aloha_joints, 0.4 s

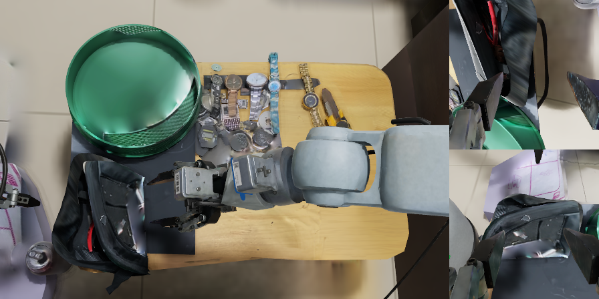R joints -130 -41 69 131 68 -4 -13, 246 41 174, -6 76 -64, 100 8 0, 59. L joints 90 38 -9 -120 54 -27 -18, 255 265 101, -4 -49 -87, 9 87 -49, 62. Camera 153 1 914, 24 -10 -97, -1 -100 9
[1.568, 0.655, -0.156, -2.095, 0.938, -0.475, -0.310, 0.61, -2.270, -0.712, 1.211, 2.290, 1.180, -0.073, -0.225, 0.58]

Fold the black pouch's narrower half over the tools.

[1.570, 0.656, -0.156, -2.094, 0.940, -0.474, -0.307, 0.62, -2.269, -0.712, 1.211, 2.291, 1.181, -0.074, -0.226, 0.59]
